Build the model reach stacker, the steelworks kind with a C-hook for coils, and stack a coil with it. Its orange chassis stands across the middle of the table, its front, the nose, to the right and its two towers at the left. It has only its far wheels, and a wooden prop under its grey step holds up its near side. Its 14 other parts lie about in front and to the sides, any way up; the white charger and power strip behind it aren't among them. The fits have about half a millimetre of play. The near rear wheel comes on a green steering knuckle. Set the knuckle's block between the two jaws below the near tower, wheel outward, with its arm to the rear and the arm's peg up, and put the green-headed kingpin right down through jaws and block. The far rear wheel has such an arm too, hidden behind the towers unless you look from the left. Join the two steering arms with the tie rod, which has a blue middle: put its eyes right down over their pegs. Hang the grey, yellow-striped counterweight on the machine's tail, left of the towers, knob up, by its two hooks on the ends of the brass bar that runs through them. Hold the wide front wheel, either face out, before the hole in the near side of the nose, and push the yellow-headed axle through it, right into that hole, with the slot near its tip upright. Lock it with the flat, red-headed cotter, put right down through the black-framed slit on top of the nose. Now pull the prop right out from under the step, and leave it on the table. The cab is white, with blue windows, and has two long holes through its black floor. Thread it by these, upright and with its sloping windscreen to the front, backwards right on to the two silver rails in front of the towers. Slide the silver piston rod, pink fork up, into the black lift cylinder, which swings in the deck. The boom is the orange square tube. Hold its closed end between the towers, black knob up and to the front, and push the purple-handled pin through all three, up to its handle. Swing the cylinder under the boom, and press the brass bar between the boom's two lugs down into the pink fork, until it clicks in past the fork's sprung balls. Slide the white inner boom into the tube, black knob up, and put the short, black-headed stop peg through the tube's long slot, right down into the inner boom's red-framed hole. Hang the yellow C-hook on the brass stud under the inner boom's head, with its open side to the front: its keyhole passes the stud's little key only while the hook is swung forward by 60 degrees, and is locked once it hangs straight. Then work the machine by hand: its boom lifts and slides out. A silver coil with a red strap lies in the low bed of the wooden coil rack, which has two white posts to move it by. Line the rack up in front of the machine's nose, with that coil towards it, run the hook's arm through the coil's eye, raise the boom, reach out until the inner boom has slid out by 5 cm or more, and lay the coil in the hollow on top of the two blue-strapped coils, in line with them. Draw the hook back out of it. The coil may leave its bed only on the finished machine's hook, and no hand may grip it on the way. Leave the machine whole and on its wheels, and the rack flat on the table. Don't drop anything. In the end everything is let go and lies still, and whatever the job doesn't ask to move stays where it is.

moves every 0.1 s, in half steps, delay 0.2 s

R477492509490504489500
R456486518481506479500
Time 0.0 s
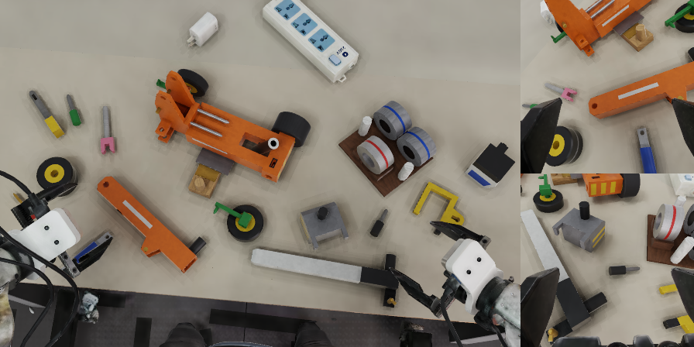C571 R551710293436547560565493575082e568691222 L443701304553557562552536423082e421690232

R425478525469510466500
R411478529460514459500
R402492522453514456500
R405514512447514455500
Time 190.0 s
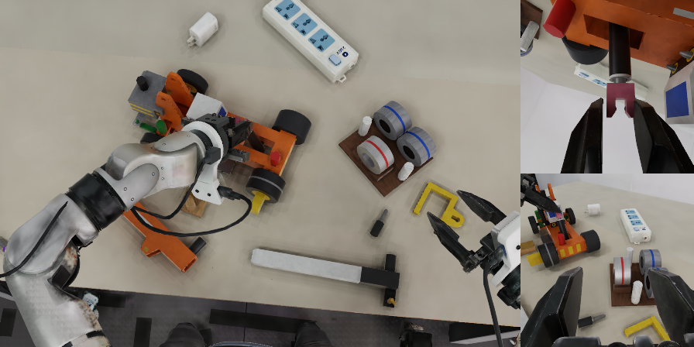C571 R558694304439521577579501562047e568693228 L492709339549565559413532538020e438669283

L500498502502500500508
L503496504
L503496504
hold
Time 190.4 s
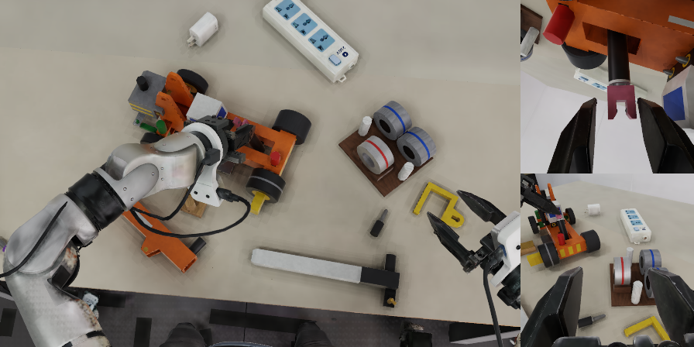C571 R558694304439521577579501562047e568693228 L492710338548566558413531538030e438669283

L497492494
L492484487
L487478478498500500500
L486474474494500499500
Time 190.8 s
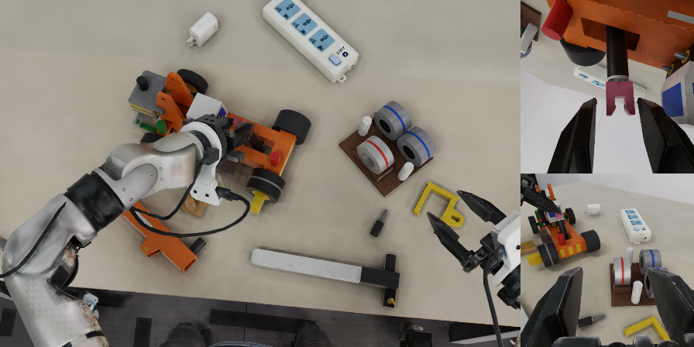C571 R558694304439521577579501562047e568693228 L491709338548565559413530538030e437668282

L469466456482498501500
L459456441472498502500
L447468423452496505500
L443488411436494507500
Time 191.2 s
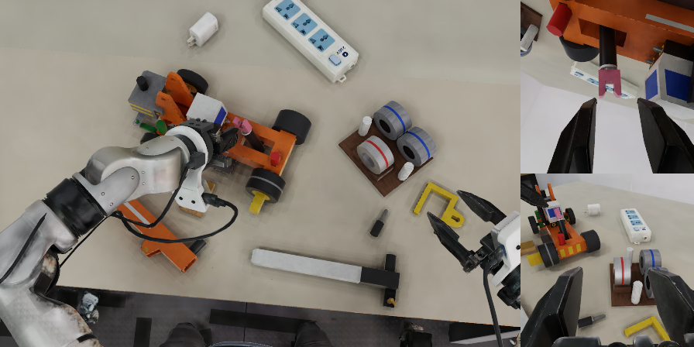C571 R558694304439521577579501562047e568693228 L485704333545569556411531534030e433665279

L437506412426486508500
L432514421426478508500
L438522432432468506506
L441526444438460507506
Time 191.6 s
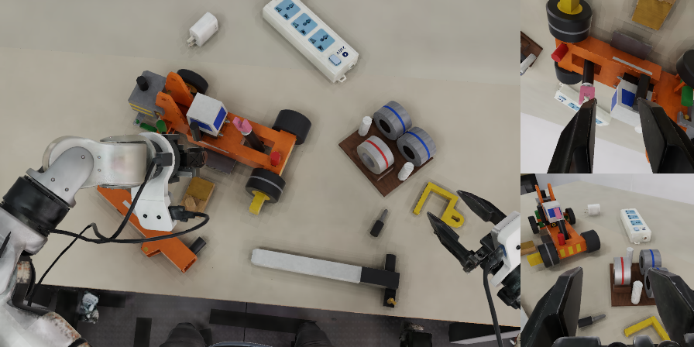C571 R558694304439521577579501562047e568693228 L474701320537587533407534516030e430658275

L449534457445452508509
L455536470449446507507
L458540478453440509509
L459544480455438510507
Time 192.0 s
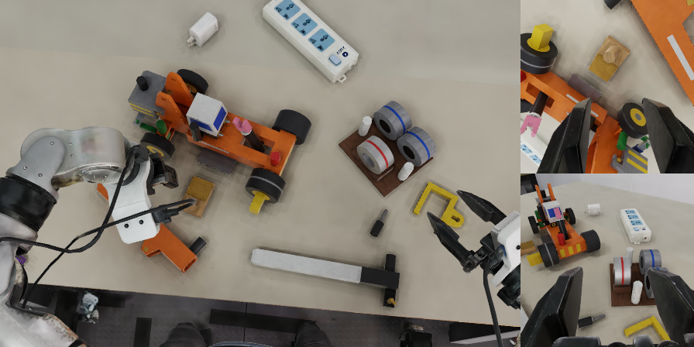C571 R558694304439521577579501562047e568693228 L464705312527596508406528481039e429658274

L463546481457438510509
L463546483457438512506
L472536486465450509506
L478526489475464506500
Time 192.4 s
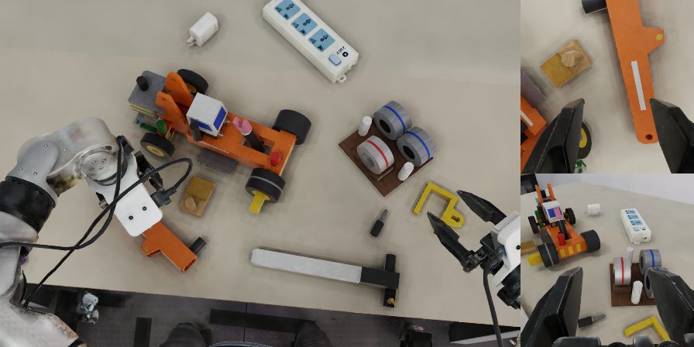C571 R558694304439521577579501562047e568693228 L457712309519598492418511443050e429660275

L487514492484480502500
L495508495492490501500
L499504496
L499504496
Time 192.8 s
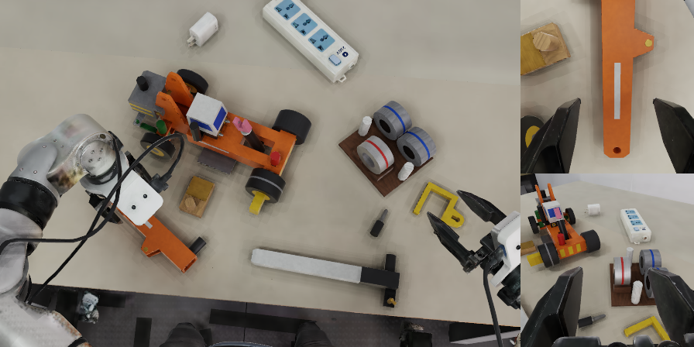C571 R558694304439521577579501562047e568693228 L454716308518597483431500428054e429661276

L499504496
L499504496
hold
hold
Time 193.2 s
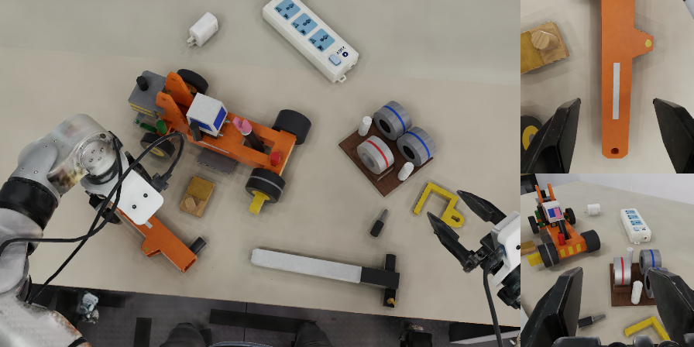C571 R558694304439521577579501562047e568693228 L454716308518597482432500427054e430662276

hold
hold
L506522497
L507540495
L507544495
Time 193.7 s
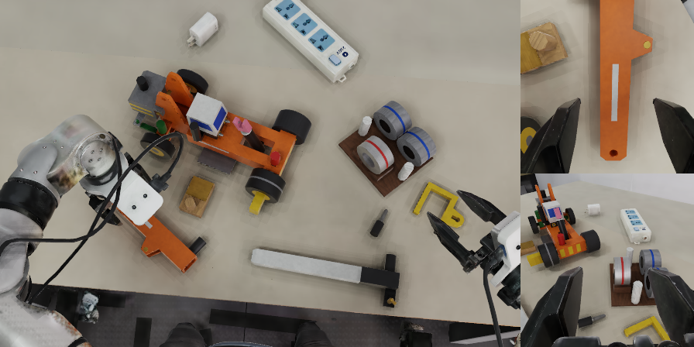C571 R558694304439521577579501562047e568693228 L454717307519597482432499427054e430662276

L501538496
L502532498
L502528498
L502522498
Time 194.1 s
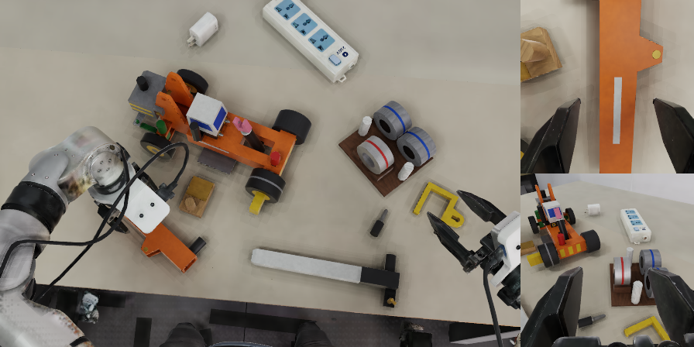C571 R558694304439521577579501562047e568693228 L455724306519596481432499427054e430665277

L498518500
L500518498
L500518498
L498518498
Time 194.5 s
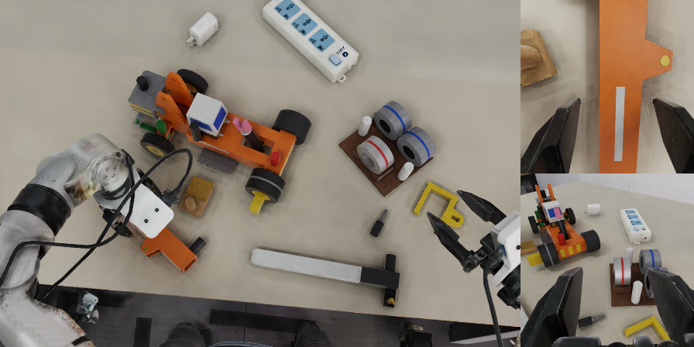C571 R558694304439521577579501562047e568693228 L456728305519596481432499427054e430666277

L498514498
L496508501
L496504501
L496502501500502502460
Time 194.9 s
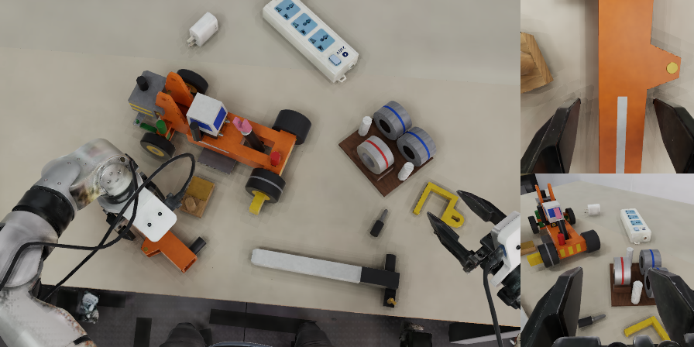C571 R558694304439521577579501562047e568693228 L457730305519596481432499427054e431667277

L496502501500502502460
L496502501500502502474
L496502501500502502486
L498500500500500502486
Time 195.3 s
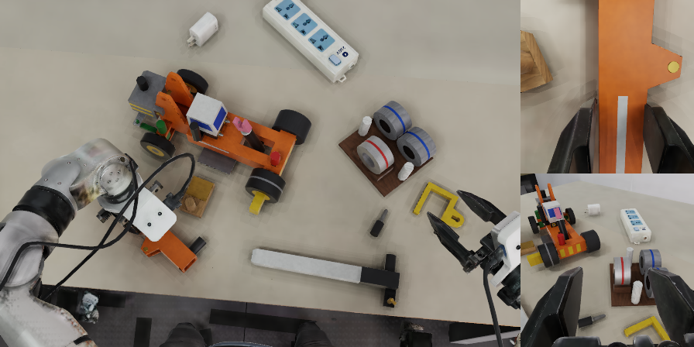C571 R558694304439521577579501562047e568693228 L457730305519596481432499427030e431668277

L498500500500500502486
hold
hold
hold
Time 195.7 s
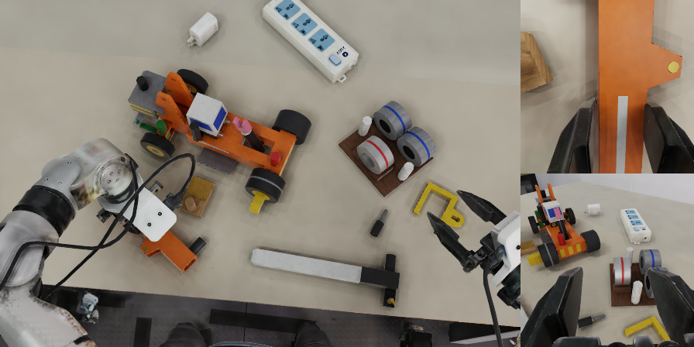C571 R558694304439521577579501562047e568692229 L457730305519596481432499427030e431667277

hold
R479486505492494497500 L500488500
R455474510483488496500 L500476500
R424462517469478496500 L514454502509500495490
R410460519461474495500 L535436507518498487490
R404460518455472494500 L560424512529498478490
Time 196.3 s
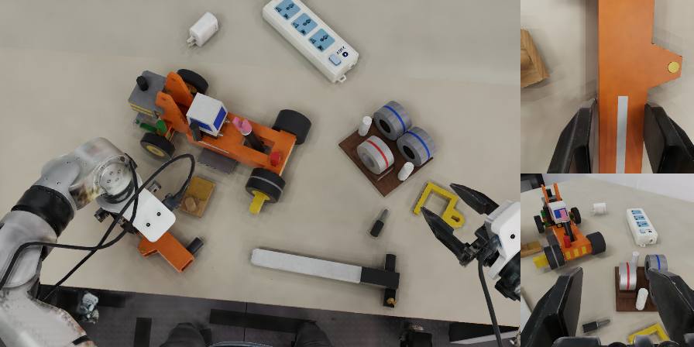C571 R554690306436526572575501566047e570689232 L456729305517597482432498427030e430666276

R405468516451474495500 L577420515536498473490
R407474515447476493500 L590414520544496467490
R411478515446476492500 L598408522549494465490
R433492512454482492500 L603406526551494460490
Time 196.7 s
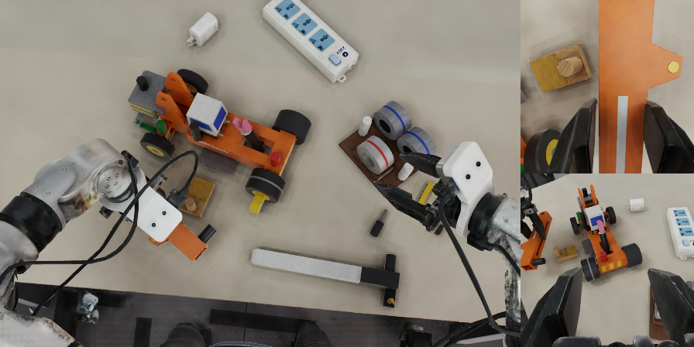C571 R536678311426542553562512577047e571676249 L463717307526597500434518427030e426660272

R459504510463490493500 L601406526553492458490
R485512506477498495500 L599408530552492454490
R495508505490500497500 L594408533552490452490
R500506502 L592410537549492450490
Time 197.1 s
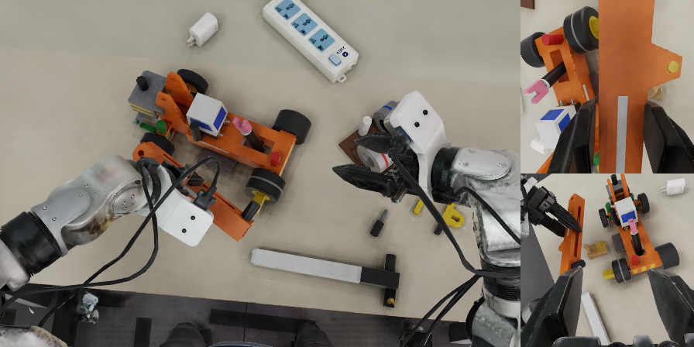C571 R524673312423554533554527580047e566665262 L479703312545584529445552435030e425656269

L590414538549494450490e514524526
L583422543547494447490e519534532
L574422548549494447490
L555428543540496456490
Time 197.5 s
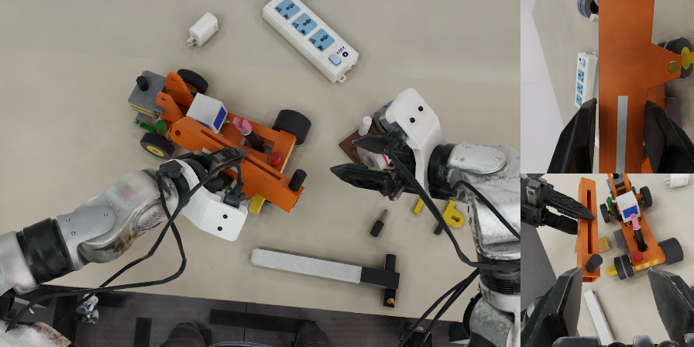C571 R524674312423556532554529579047e565665263 L495691318563558552467580450030e426658271

L539448531530498467490
Re503490495 L519464520520500481490
Re503490495 L511474508511502490490
L505478503507502495490
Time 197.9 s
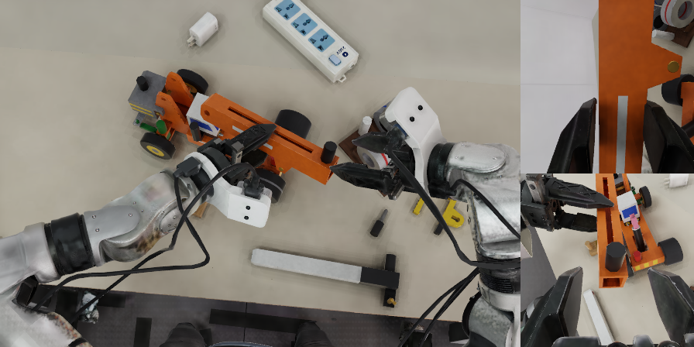C571 R524674313424556532554529579047e565664263 L504684324572532562488593466030e429663276

L506482499505502495490
L506482499505502495490
L506482499505502495490
L504488499
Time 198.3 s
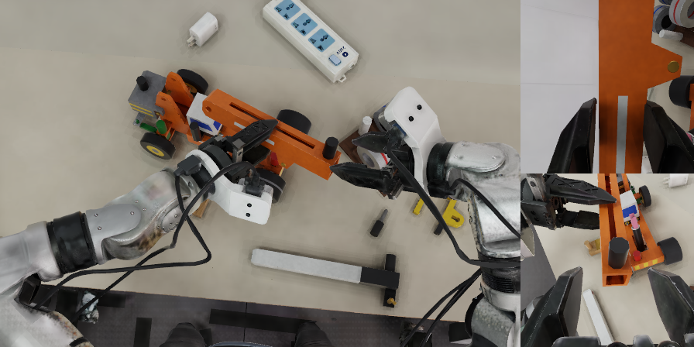C571 R524675313424556532554529579047e565663263 L504683325572529563489594468030e430664276

L504492499
L502496500
hold
hold
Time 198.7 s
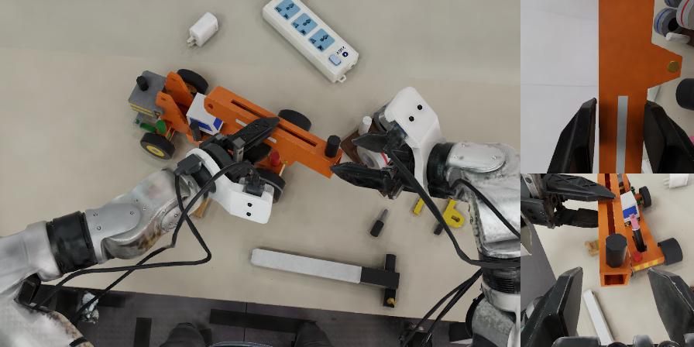C571 R524674313424556532554529579047e565664263 L505681324573527563491595470030e430663276

hold
R487510506
R475518512500500502500
R469522512
R481514507
R485510506500498502500
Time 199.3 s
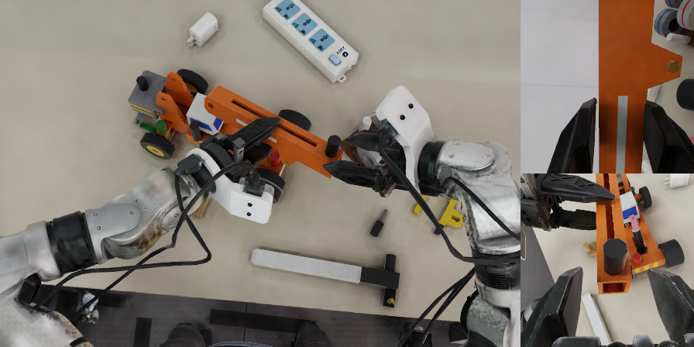C571 R521676314424556532554529579047e564665264 L505681324573527563491595471030e430663276

R485510506
R483514507
R487516506
R492512503
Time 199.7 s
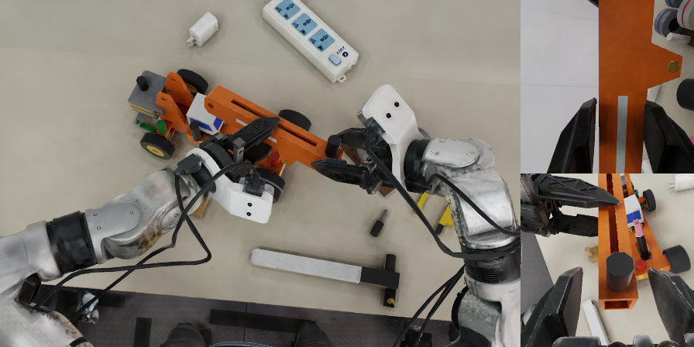C571 R518678315422555531553529580047e562666265 L505681325573527563491595471030e430663276

R492510503
R488510504
R486510504
R490508503
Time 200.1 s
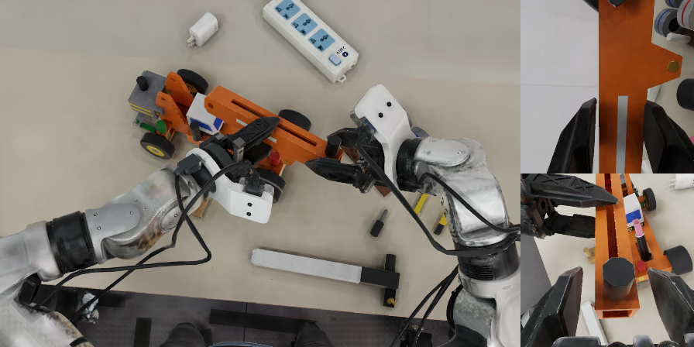C571 R517680316423555531553529579047e562668266 L505681325573527563491595471030e430663276

R496504501
R500504500498500500463
R500502500498500500463
R500504500498500500476
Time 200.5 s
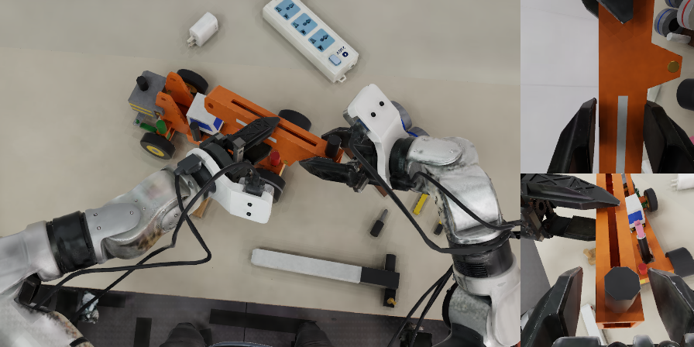C571 R515680317423555531553529579040e561668267 L505681325573527563491595471030e430664276

R500504500500500500485
R498502500500500500485
R498502500500498500485
hold
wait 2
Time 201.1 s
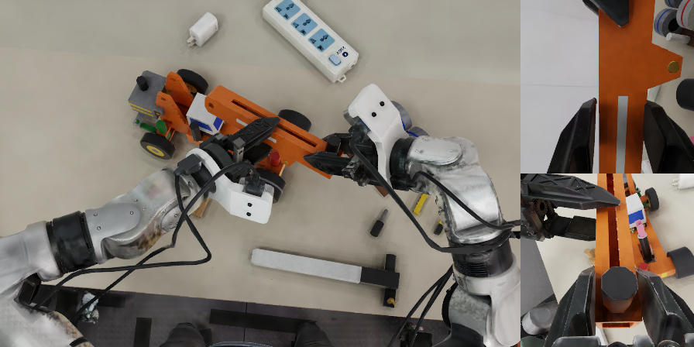C571 R515681317422555531553530579026e561668267 L505681325573527563491595470030e430664276

hold
hold
hold
hold
hold
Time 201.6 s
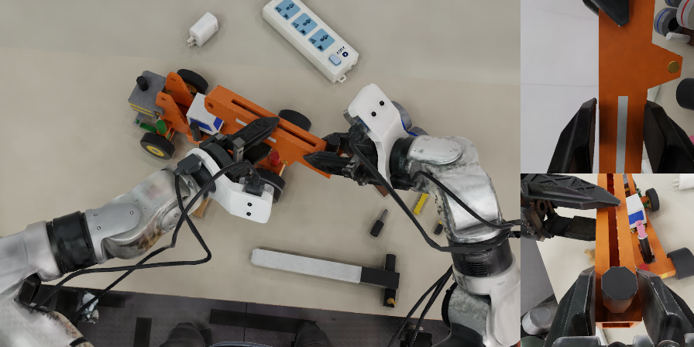C571 R515681317422555530552530580026e561668267 L505681325573527563491595470030e430664276

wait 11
L500500500500500500514
L500500500500500500512
L500498500500500500508
R500494502
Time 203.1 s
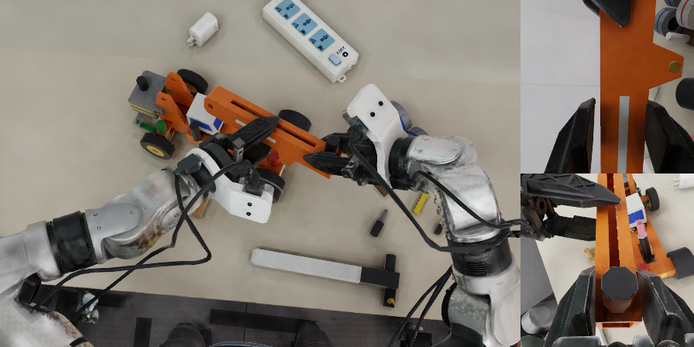C571 R515681317422556530552530580026e561668267 L505681325573527563491595470036e430664276

R500494500
R500494500
R500496500 L486498490
L473496480
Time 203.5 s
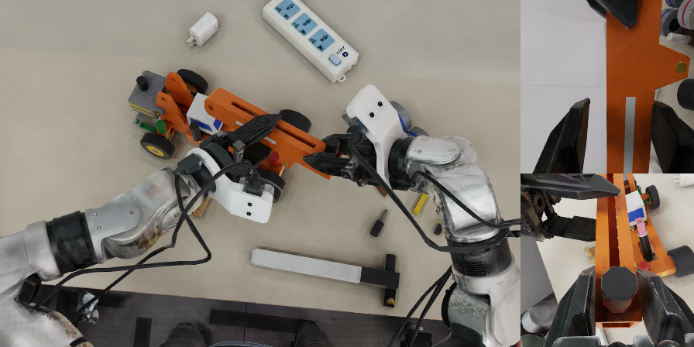C571 R515681317423556530553530580026e561668267 L505680325573526563491595471040e429663276

L452496460497494496500
L436500449497488490500
L440518446494474475500
L449538455493462463500
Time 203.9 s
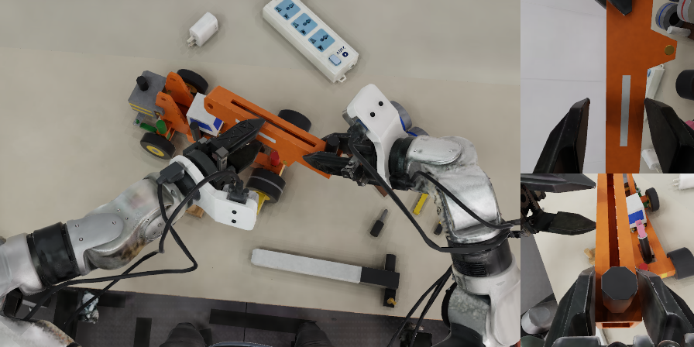C571 R515681317422555530553530580026e561668267 L498678321571525566493596472040e425662271

L452550462493452454500
L441552470494446456500
L435556469492444459500
L433556469490444459500
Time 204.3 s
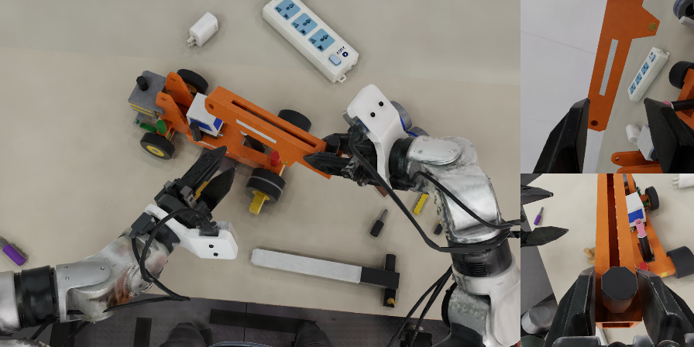C571 R515681317423555530553530579026e561669267 L489682314558510581523593472040e421663264

L428560466488446459500
L426568462484446458500
L422562463486446458500
L422554465486446458500
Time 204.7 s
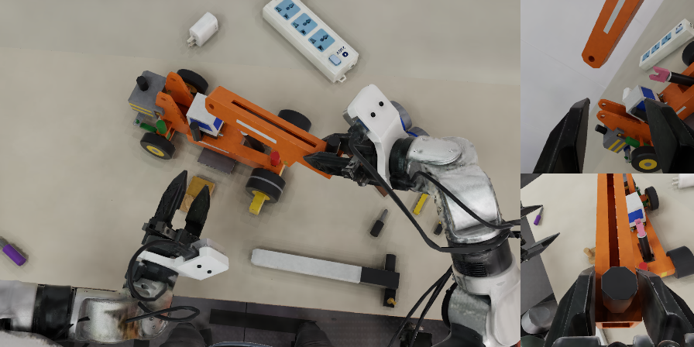C571 R515681317423555531553530579026e561668267 L477690310529500596555582484040e421671265

L418552465486446458500
L421544467490446457500
L423530473498448456500
L422524477500448458500
